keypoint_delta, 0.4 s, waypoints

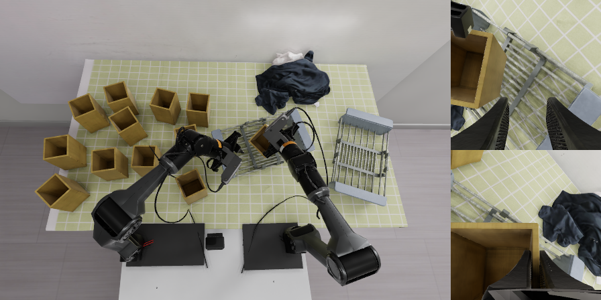R 196 771 358, -18 65 74, 66 -48 58, 6. L 73 774 268, 60 79 12, -52 50 -70, 29. Camera 982, 4 94 35, 100 -4 0

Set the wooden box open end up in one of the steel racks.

R632451539551512499554526479 L432490443501500496471514527
